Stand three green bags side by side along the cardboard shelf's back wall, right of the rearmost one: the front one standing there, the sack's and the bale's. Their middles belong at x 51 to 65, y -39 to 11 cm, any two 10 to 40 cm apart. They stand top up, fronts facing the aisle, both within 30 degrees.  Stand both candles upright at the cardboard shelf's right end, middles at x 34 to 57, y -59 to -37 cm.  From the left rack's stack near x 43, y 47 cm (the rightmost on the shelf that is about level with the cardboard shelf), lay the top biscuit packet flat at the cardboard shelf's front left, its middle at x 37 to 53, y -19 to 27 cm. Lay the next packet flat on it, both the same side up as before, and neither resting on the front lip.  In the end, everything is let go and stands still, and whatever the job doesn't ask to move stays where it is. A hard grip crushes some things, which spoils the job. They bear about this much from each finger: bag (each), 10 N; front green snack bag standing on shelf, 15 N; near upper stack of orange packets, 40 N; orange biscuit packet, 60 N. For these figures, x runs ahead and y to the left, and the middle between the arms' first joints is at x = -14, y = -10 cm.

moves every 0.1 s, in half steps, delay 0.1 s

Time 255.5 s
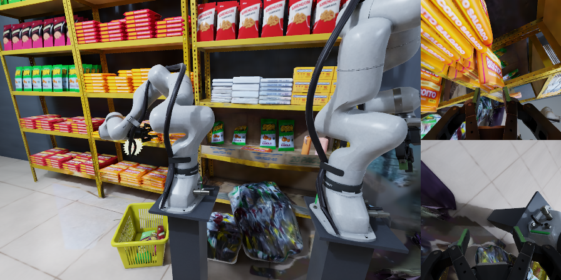C517 R697594427491587451419465453083e624460413 L413592577582515555529406482047e446511516

L505510511482502469500
L505510511482500469500
L509510513485500474500
L513508513487500478500
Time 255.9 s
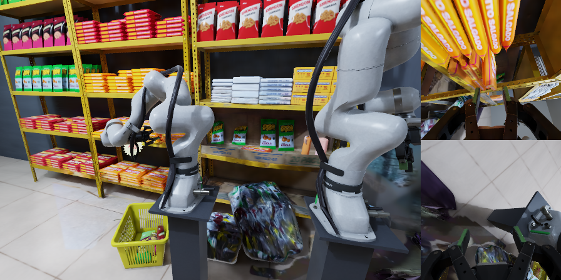C517 R697594427491587451419465453083e624460413 L415594579584504554507400496047e441516516

L520504517492500488500
L519500515
L518498513
L512498507e501490497
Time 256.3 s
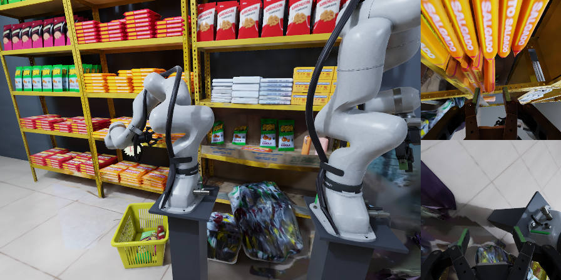C517 R697594427491587451419465453083e624460413 L418595582585500553500400501047e441518517

L509500504e498492496
L509500504
L512500507
L513502509
